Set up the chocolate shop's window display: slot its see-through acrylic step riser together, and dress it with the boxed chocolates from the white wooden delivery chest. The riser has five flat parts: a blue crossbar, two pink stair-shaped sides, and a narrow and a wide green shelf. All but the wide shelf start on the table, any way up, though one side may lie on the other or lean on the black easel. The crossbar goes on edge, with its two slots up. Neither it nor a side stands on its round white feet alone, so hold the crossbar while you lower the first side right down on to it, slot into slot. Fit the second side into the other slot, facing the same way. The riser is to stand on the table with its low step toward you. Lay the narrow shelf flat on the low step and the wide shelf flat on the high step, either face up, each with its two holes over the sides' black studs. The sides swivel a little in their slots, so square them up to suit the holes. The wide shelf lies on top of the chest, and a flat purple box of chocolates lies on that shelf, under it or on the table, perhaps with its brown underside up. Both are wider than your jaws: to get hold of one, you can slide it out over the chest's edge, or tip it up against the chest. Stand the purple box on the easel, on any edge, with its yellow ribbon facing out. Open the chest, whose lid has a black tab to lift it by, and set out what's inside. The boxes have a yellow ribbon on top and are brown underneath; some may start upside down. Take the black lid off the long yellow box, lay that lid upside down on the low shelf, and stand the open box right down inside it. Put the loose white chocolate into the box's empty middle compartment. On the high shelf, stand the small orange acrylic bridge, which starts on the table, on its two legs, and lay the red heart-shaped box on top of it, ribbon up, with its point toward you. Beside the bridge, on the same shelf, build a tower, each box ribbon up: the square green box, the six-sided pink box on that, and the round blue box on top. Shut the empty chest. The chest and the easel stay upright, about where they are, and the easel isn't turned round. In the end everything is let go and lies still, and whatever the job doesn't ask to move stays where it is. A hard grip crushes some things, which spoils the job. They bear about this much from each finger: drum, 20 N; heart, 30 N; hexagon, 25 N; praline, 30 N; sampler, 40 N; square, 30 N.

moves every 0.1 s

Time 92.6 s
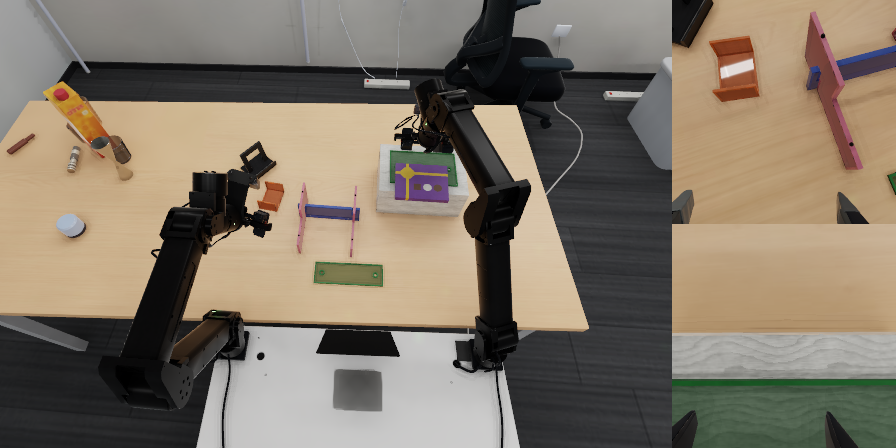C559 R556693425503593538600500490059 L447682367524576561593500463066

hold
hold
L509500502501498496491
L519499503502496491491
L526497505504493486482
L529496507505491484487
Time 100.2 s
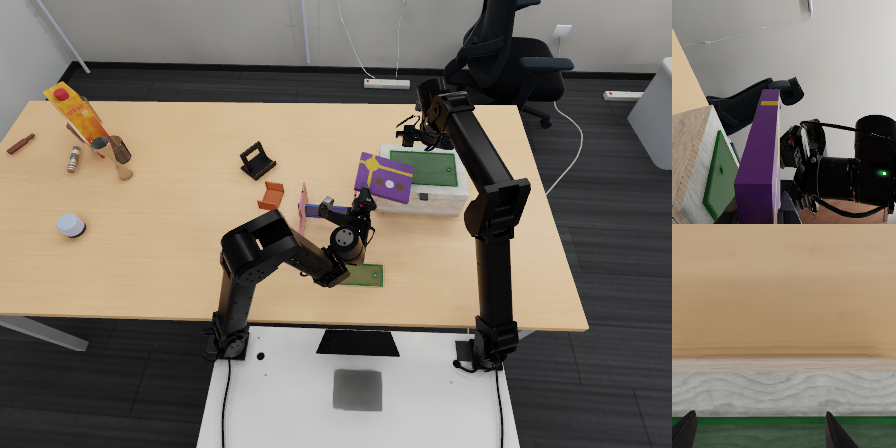C559 R558694430505590543600499491059 L514681388520487597520403483014

L470479511504505507490
L481485506503504504490
L481486507504504505490
L476485509504505507490
L466480513505503508490
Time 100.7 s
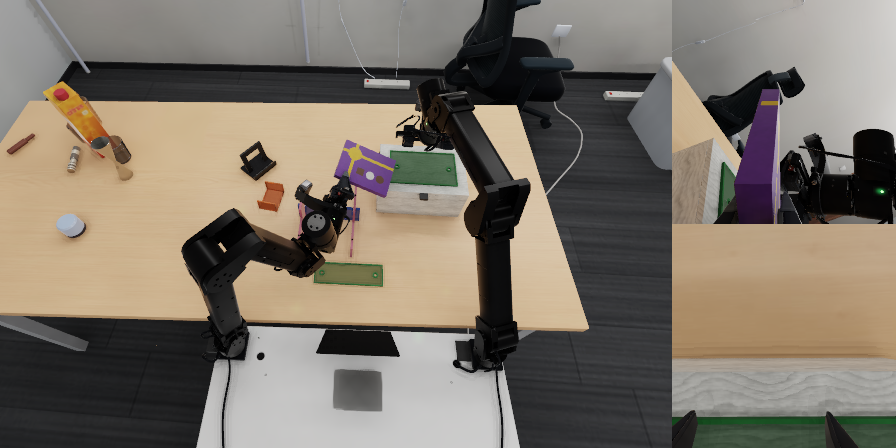C559 R558694430505590543600499491059 L501676393528486595529407478014

L466483513505504509490
L469489514506506511490
L471491514506506511490
L471491514506506511490
L470490514507507512490
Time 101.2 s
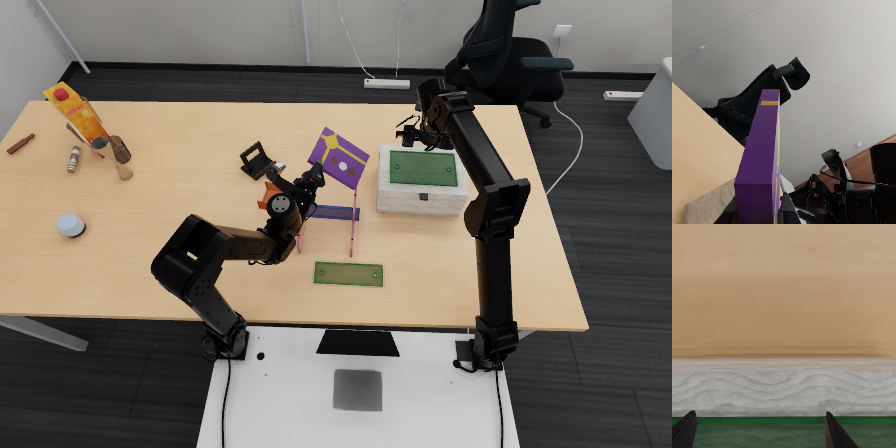C559 R558694430505590543600499491059 L485674401538487592543415470014

L472492514507506512490
L472492514507506512490
L471491515507507512490
L472489515508506512490
L471492514508506512490
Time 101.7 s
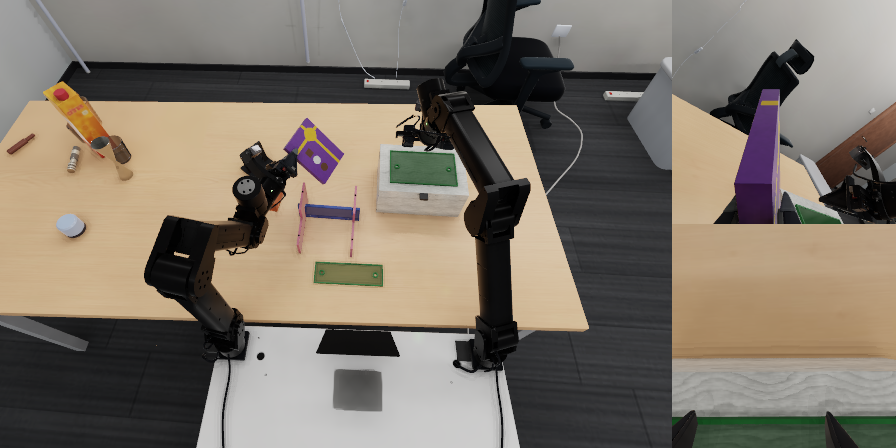C559 R558694430505590543600499491059 L470674409548489587555426461014

L471497514507506513490
L471499514507506513490
L471500514507505513490
L470502514508506513490
L470503513508506513490
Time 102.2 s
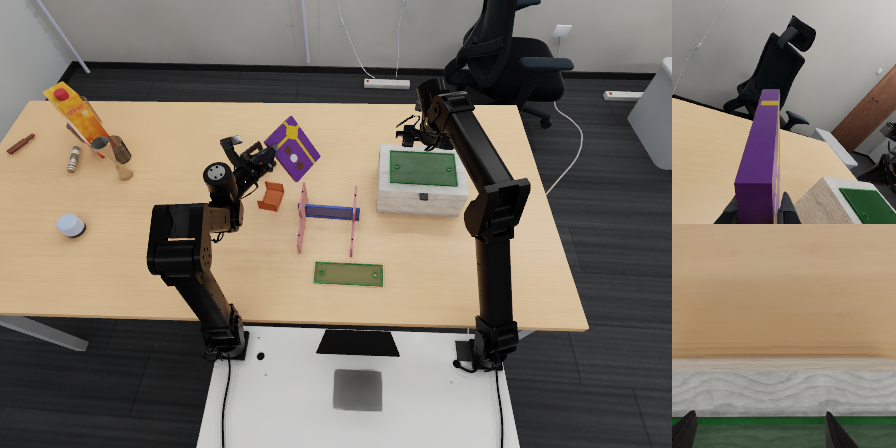C559 R558694430505590543600499491059 L455678417558494581563440450014

L470503513508505514490
L469502514508505514490
L470504514507505513490
L471508516506504511490
L472510518505503509490
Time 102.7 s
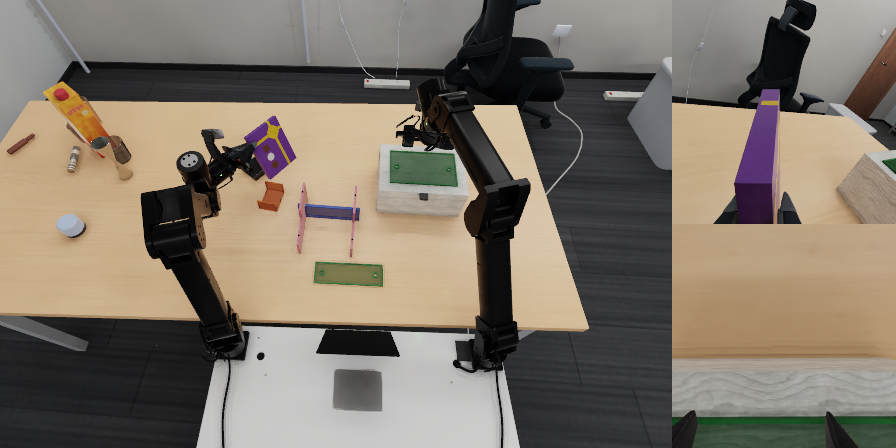C559 R558694430505590543600499491059 L440682424565499576568456441014

L473511519505502508490
L474512520504501505490
L476511519503501504490
L480509517503500503490
L484506513503500502490
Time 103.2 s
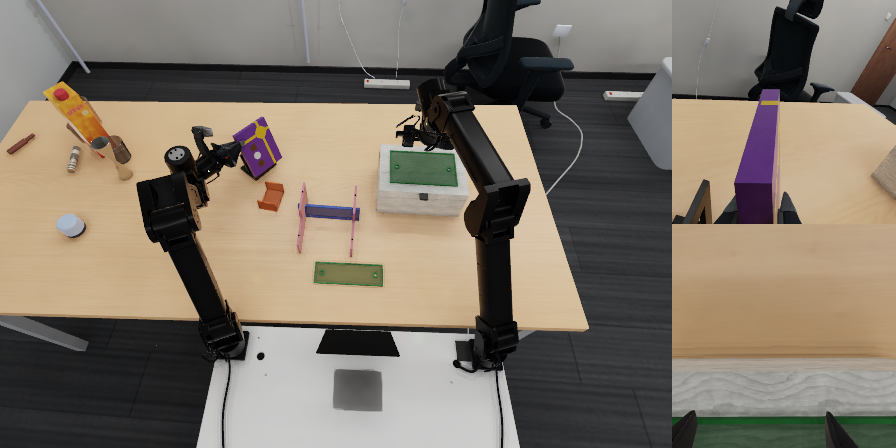C559 R558694430505590543600499491059 L429690433567502574569460439014

L489502509503500502490
L492500508504500502490
L492498508504500502490
L491500508503499502490
L492499506503499502490
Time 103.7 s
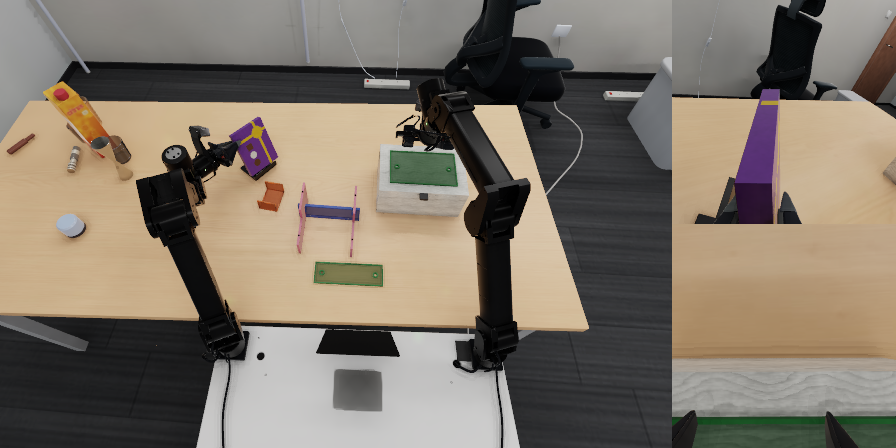C559 R558694430505590543600499491059 L426693436567502574569462438014

L492499506503499501490
L493499506
L493498506503500501490
L494496505503500502490
L496495504503499502490
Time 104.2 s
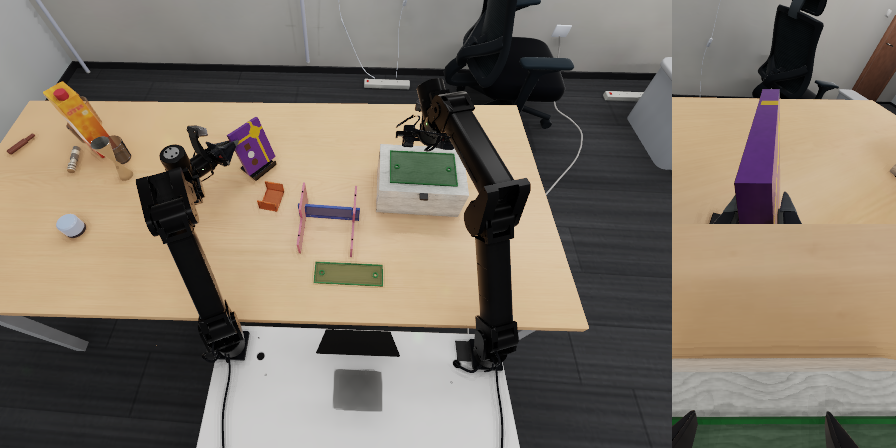C559 R558694430505590543600499491059 L424695438568502574569462438014

L497496502
L498496502
L498496502
L498496502
L498496502
L498496502
L499496502
L499497501
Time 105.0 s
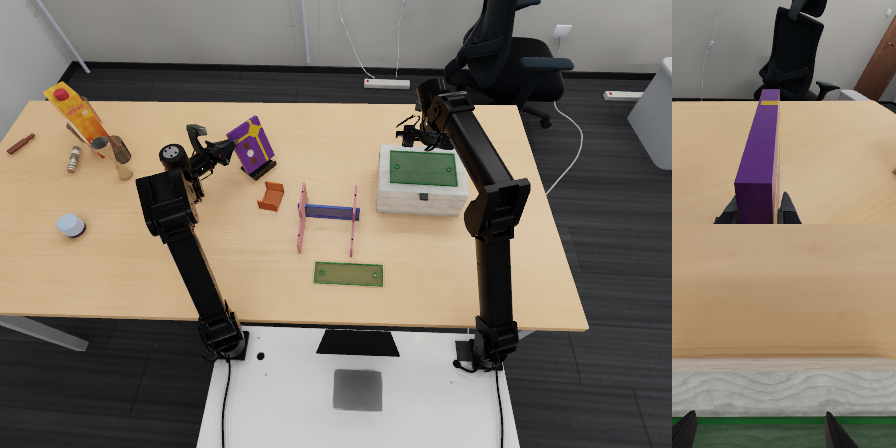C559 R558694430505590543600499491059 L423694439567501574569464437014

hold
hold
hold
L499502500
L498505499502500500490
L498506499
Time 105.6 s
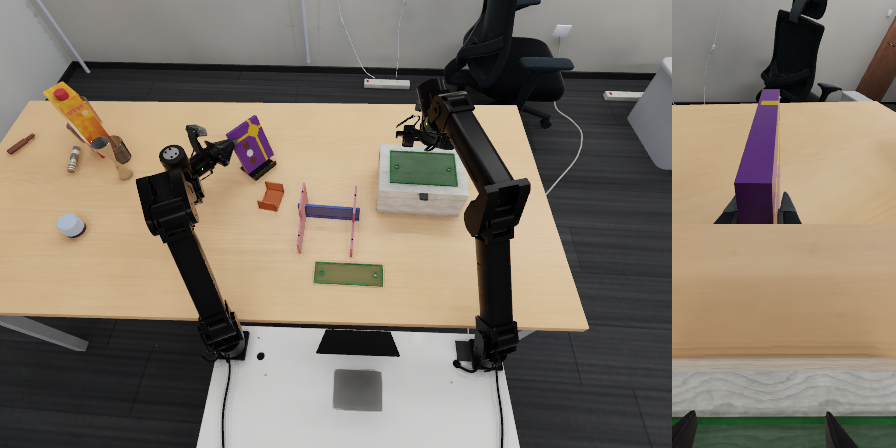C559 R558694430505590543600499491059 L423694439567500574570466437014

L499507498
L500507498501500499490
L500508498
L500509499
L500508499
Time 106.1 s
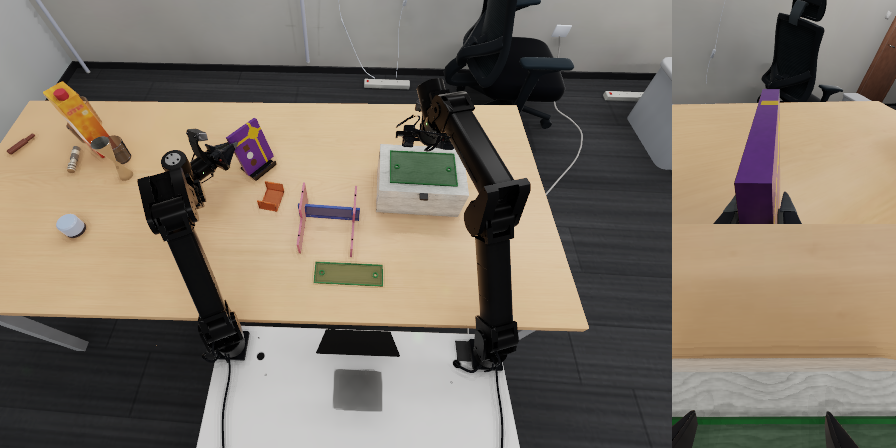C559 R558694430505590543600499491059 L423697438567498574570467436014

L500508499
L500508499
L500510499
L500510499
L500508499
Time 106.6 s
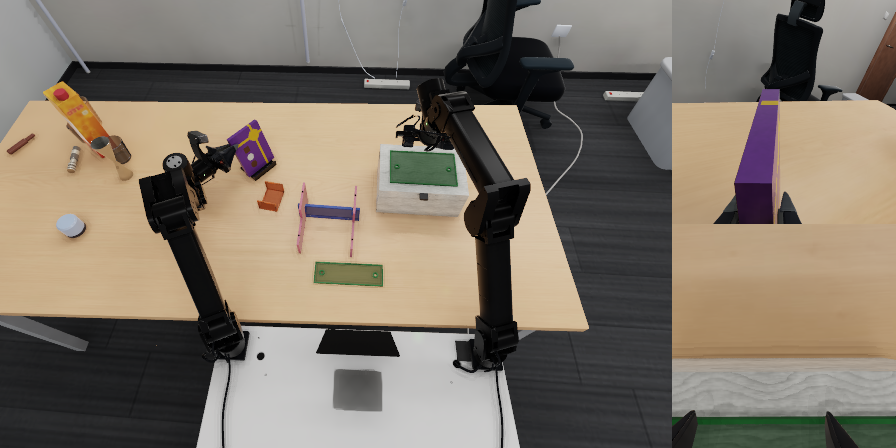C559 R558694430505590543600499491059 L423699438567497574570468436014

L500508500
L500508500497499499490
L500500500500500500490
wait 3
R501506503 L500501500500500500514
R501513507 L500501500500500500512
R501515504 L500501500500500500509
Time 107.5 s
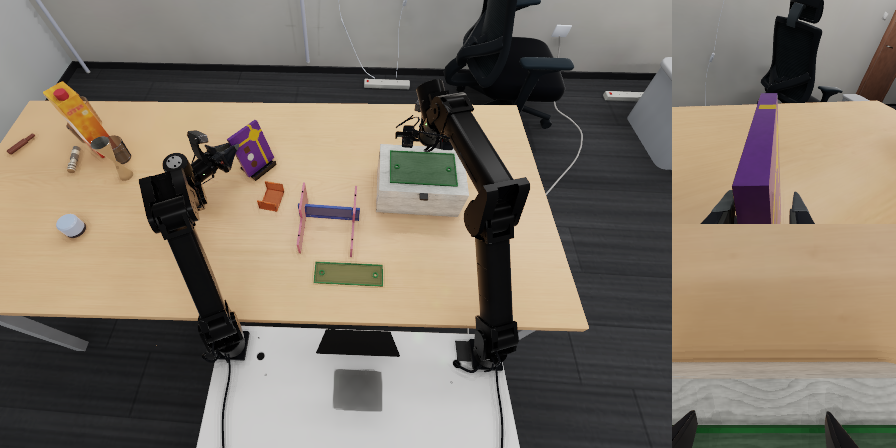C559 R558696431505590543600499491059 L423698438567497574570469435024

R501516500 L500503499
R500511492497500501500 L493503492
R499502487496500501500 L487504484
R499503480492500501500 L483502477
R498504475490500501500 L484499475499501500500
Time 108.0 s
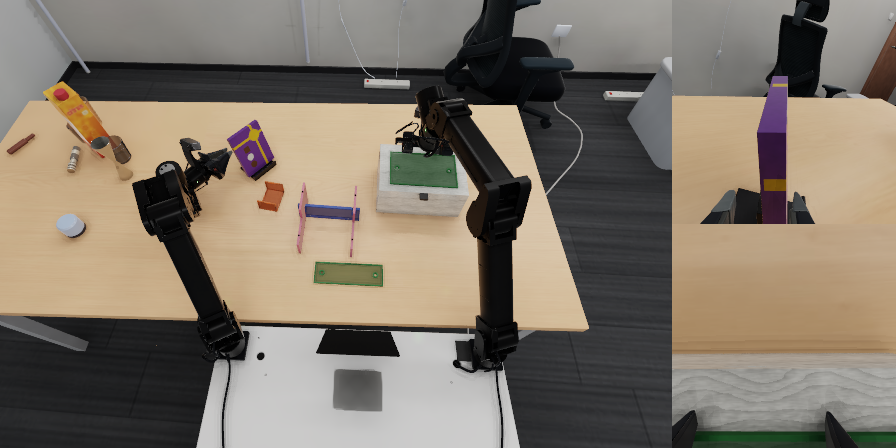C559 R558699428505591541600499491059 L417700433566497575571468437024

R497505471488500502500 L497493473497501504500
R497506470487499502500 L508491472494500507500
R497507469487499501500 L516492473493499509500
R498507470488500501500 L517496473492498509500
R498504477490500501500 L517498473491498509500
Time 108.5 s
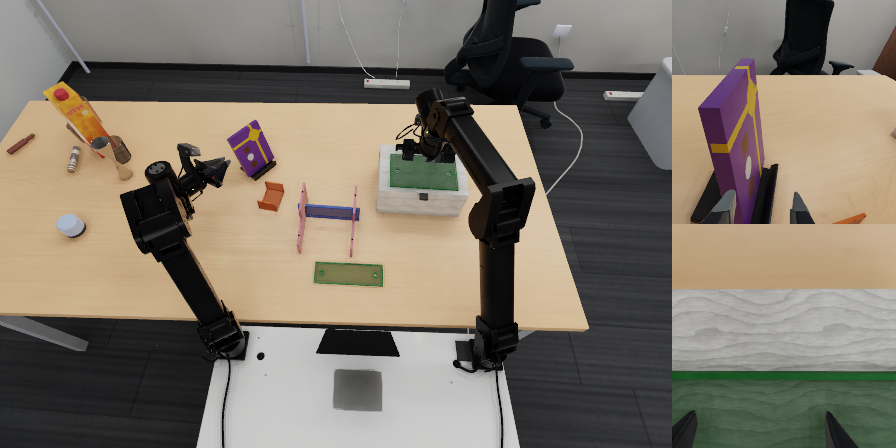C559 R557698419504596529600499491059 L420695420563511577576471442024

R499502484493500501500 L516498473491498509500
R499487492498500500500 L516498473491498508500
R500472498502500500500 L515499473491498508500
R500474500503501500500 L511501481493499505500
R501491499 L512500479493499505500
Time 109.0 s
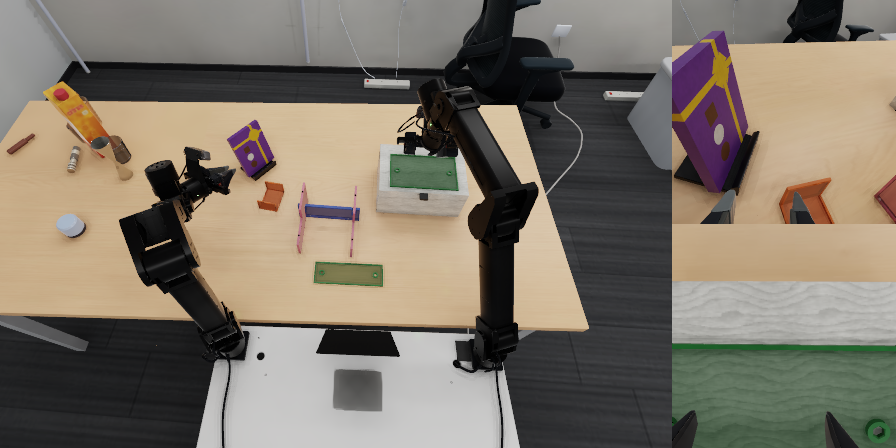C559 R557690417503595531600500492059 L425693409558528577582476447024

R501503497 L515499475491498507500
R501504498 L517495471491498508500
R501503498 L517498470490498508500
R501503498 L516500470490498508500
R501504498 L517499470490498508500
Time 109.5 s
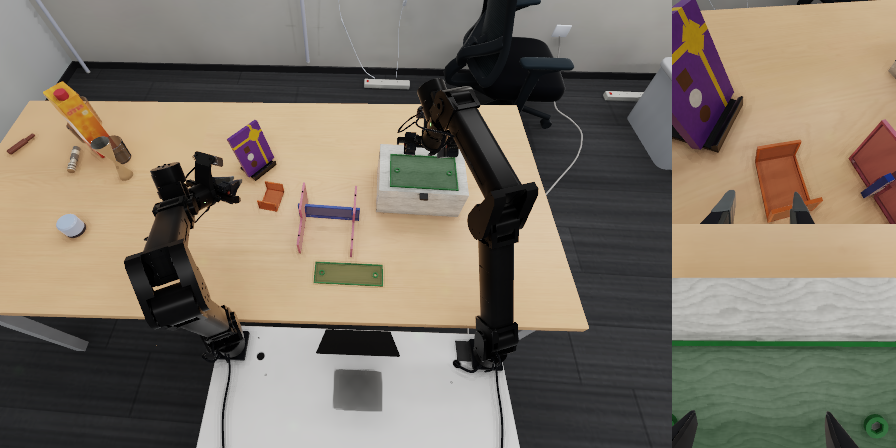C559 R557690417503595530600500491059 L432689397549544575587483453024

R501503499 L517498470490498508500
R501502500 L517499469489498507500
R500501500 L516499469489498507500
L515498470490497508500
L515496470490497508500
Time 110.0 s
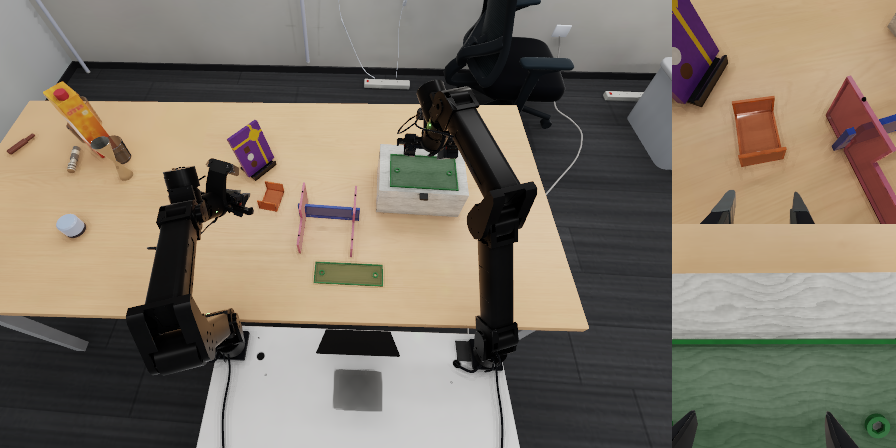C559 R557691416503596529600499491059 L439686383539560570590491458024

L515496471490497508500
L509499480492498504500
L507500482493498503500
L508499482494498504500
L510497482494498504500
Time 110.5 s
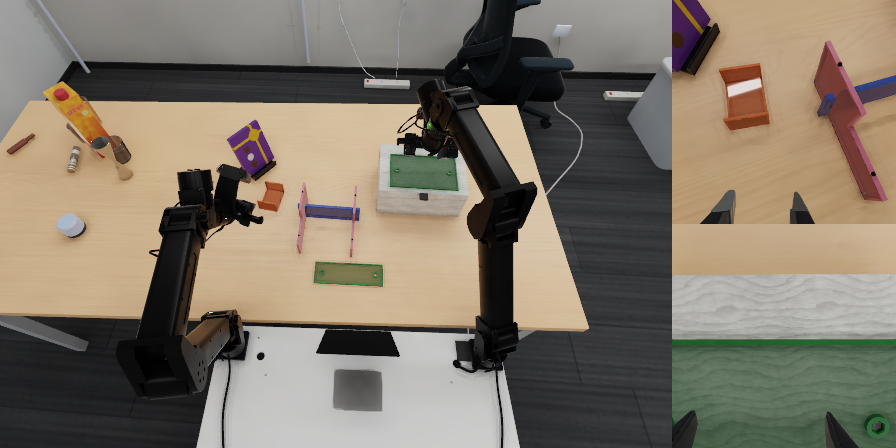C559 R557690417503596529600499491059 L443684374530569565592497461024

L506499487495498502500
L505500489495498502500
L505500490496498502500
L505499490496499501500
L504500491496499501500
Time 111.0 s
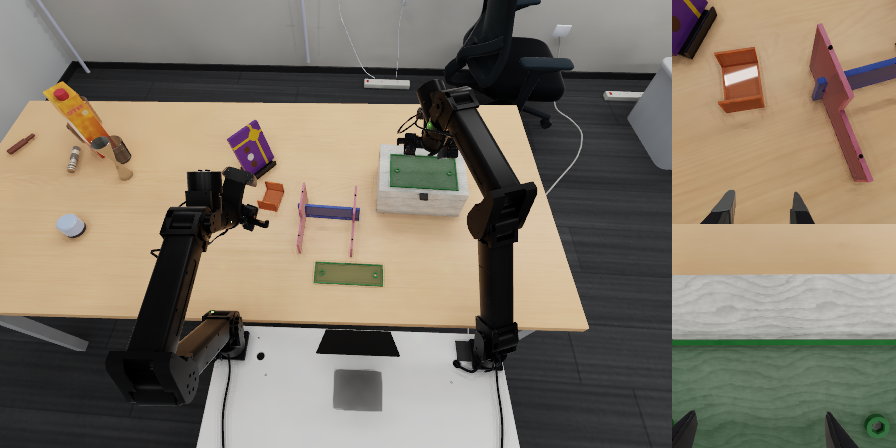C559 R557691417503596529600499491059 L445683370526573563593500462024

L504500491497499501500
L504499491497499501500
L503499493497499501500
L502501495
L501502497
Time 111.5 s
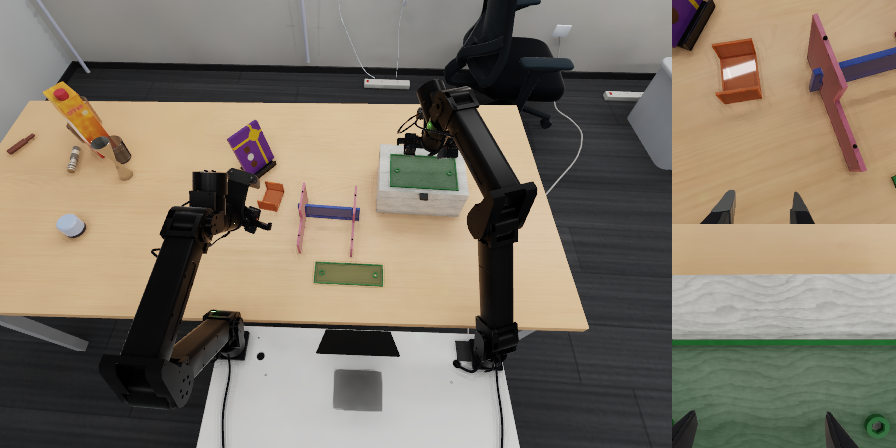C559 R557691417503596529600499491059 L446682368523575561593501463024

L501501497
L501501497
L501501498
hold
hold
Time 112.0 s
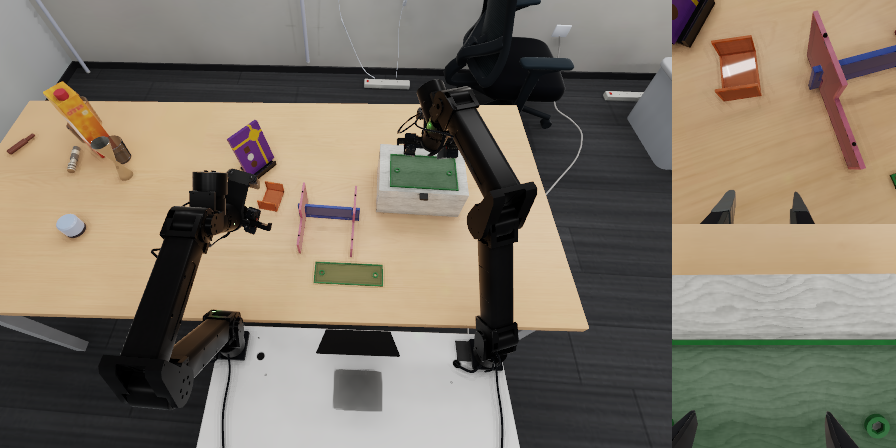C559 R557691417503596529600499491059 L446682367523576561593501463024

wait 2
R501504510503500500500
R502508521506500500500
R502511529509500500500
R503512531509499499500
R502513523506499499500
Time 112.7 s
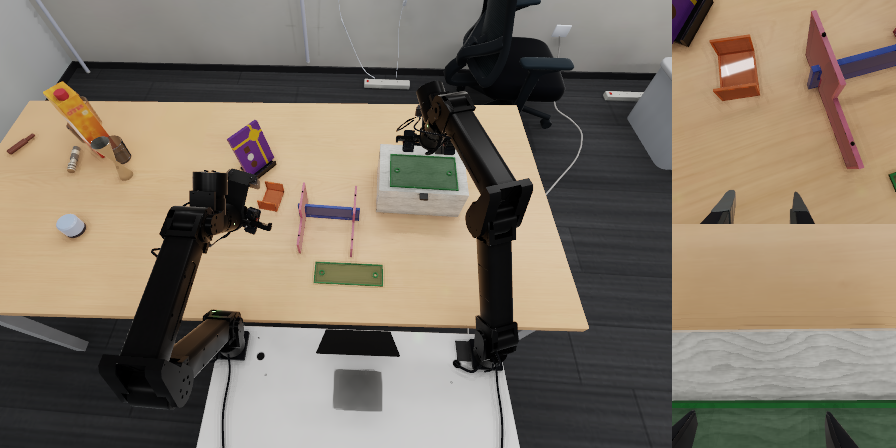C559 R557695426504593537600500490059 L446682367524576561593500463024

R501514515504499500500
R501512508
R501510505
R500502504
R500502502
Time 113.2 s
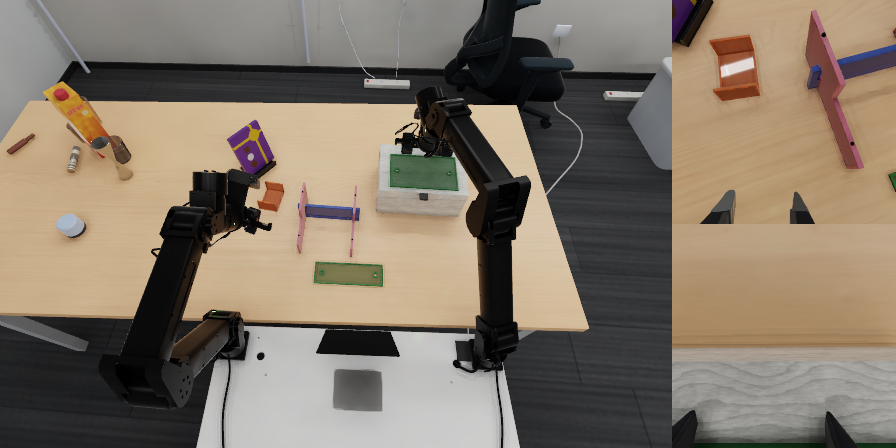C559 R558699428504592540600499490059 L446682367524576561593500463024

R500502500
R500502499
R500503494
R500503490
R500503490
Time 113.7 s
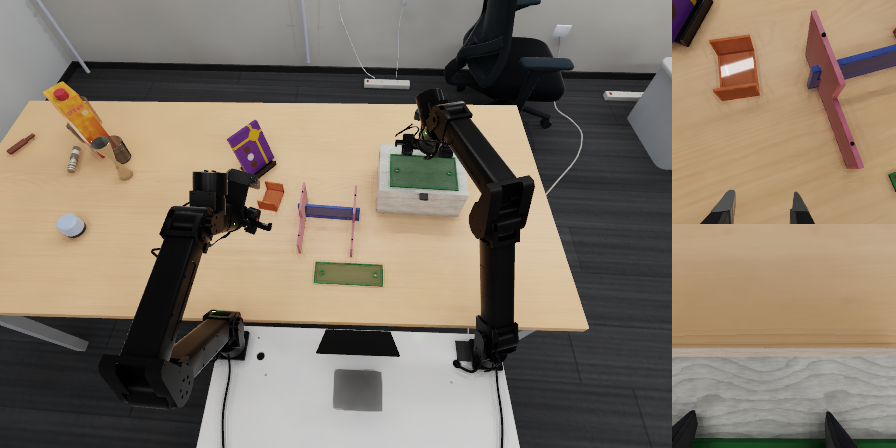C559 R558699427504591542600499491059 L446682367524576561593500463024

R499504489
R499504487497500500500
R499505485496500500500
R499505488496499500500
R498506487496499501500
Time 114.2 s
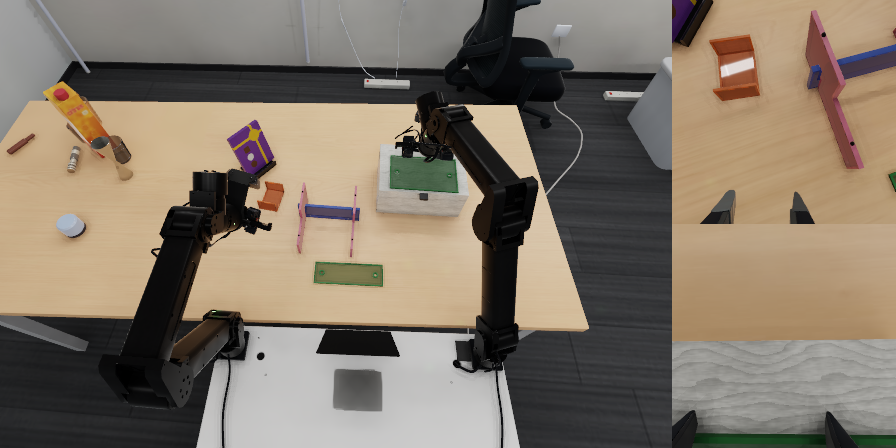C559 R558699425505590543599499490059 L446682367524576561593500463024

R498506485496499501500
R498506485496499500500
R498507487495499500500
R498507490495499500500
R498507490495499501500
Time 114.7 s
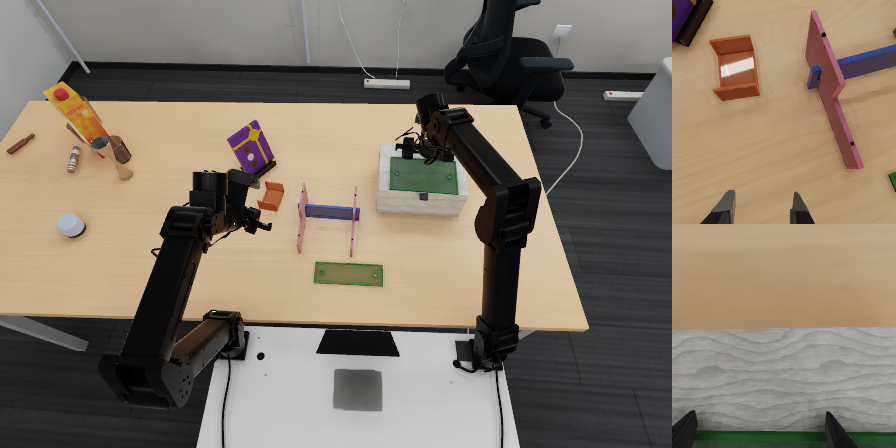C559 R558699424505590543599499490059 L446682367524576561593500463024

R499507490495499501500
R498507490495499500500
R498507491496499501500
R499506492496499501500
R498506493496499501500
R498506493496499500500
R498506493496499501500
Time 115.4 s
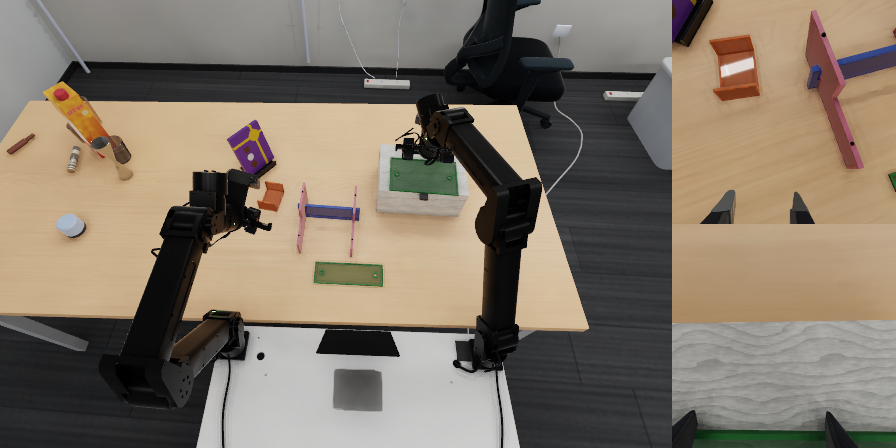C559 R558699423505590543599499490059 L446682367524576561593500463024

R499506494497499500500
R499506495497499500500
R498506492497499500500
R498505488497499500500
R498506485497499501500
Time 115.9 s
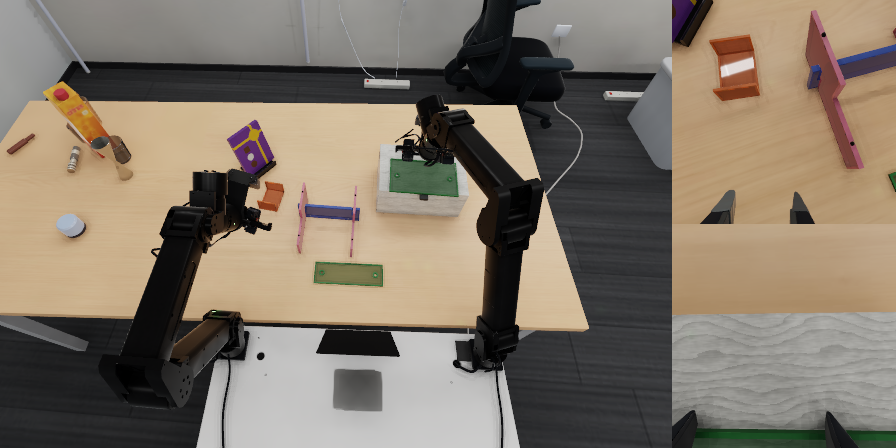C559 R557699422505590543599499490059 L446682367524576561593500463024

R498506485497499500500
R498506489497499500500
R499506489496499500500
R499507488496499500500
R499507487496499500500
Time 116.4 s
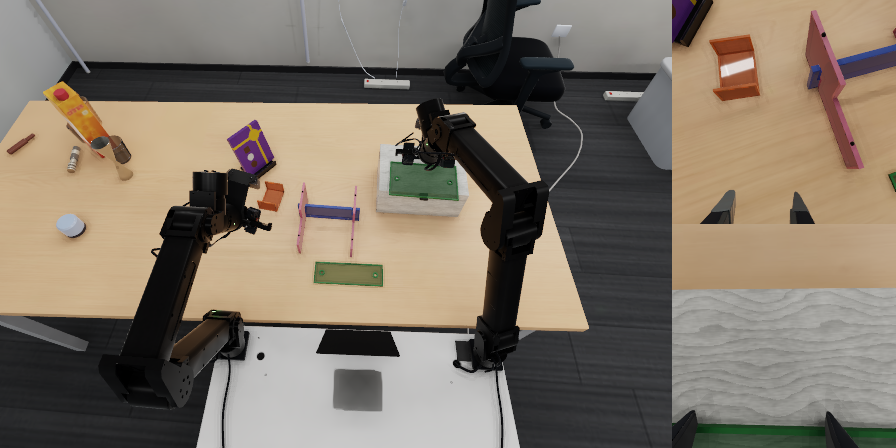C559 R557698418505590543600500491059 L446682367524576561593500463024

R499507487497500500500
R498507487497500500500
R498507490496500501500
R499507493496500501500
R499507495497500501500
